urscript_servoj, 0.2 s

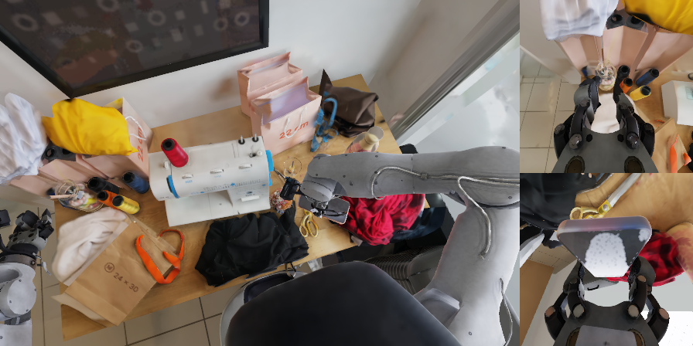R joints 29 -52 -43 -109 12 14 71, 324 -230 160, -13 -19 -97, 76 -65 3, 83. L joints 101 -14 -100 -87 12 -7 -18, 511 568 272, 87 -1 -49, -1 -100 1, 21. Camera 213 23 1015, 30 -10 -95, -29 -96 0
servoj([0.5092, -0.9019, -0.7587, -1.9103, 0.2046, 0.2423, 1.2369]) # right
rq_move(80) # right
servoj([1.7585, -0.2447, -1.7378, -1.5165, 0.2178, -0.1159, -0.3114]) # left
rq_move(210) # left

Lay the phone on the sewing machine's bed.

servoj([0.5383, -0.9693, -0.7742, -1.9915, 0.1441, 0.2037, 1.2190]) # right
rq_move(166) # right
rq_move(208) # left
